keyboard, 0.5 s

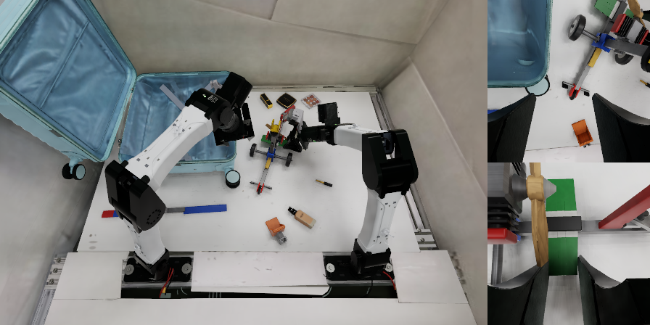R 160 817 567, -82 51 28, 32 0 95, 32. L -25 645 463, 14 87 48, 97 -22 11, 65. Camera 850, -1 86 51, 100 1 0

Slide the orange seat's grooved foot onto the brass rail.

R> x10 L> d14 f11 s60 k5 q2 l6
